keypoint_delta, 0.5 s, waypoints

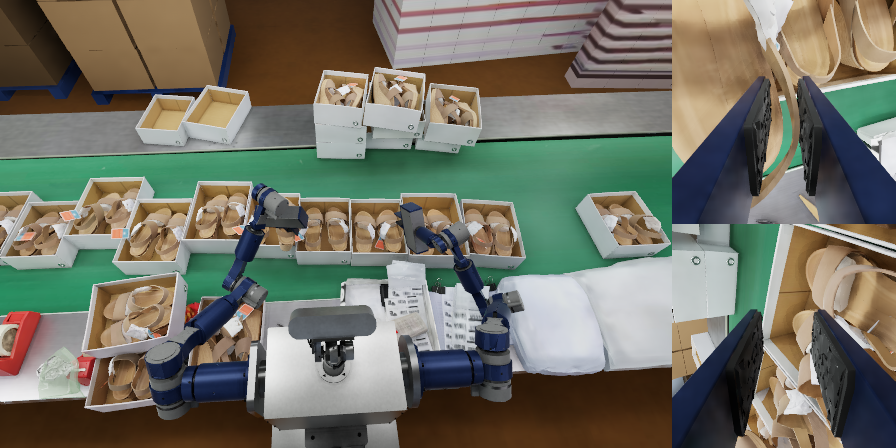R 237 1088 760, -21 63 75, 23 78 -59, 25. L -143 1079 695, 21 96 20, 97 -18 -16, 13. Camera 1300, 0 83 56, 100 -1 0

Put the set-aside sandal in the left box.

R500500500499497503501504497 L442487558526488487554489488
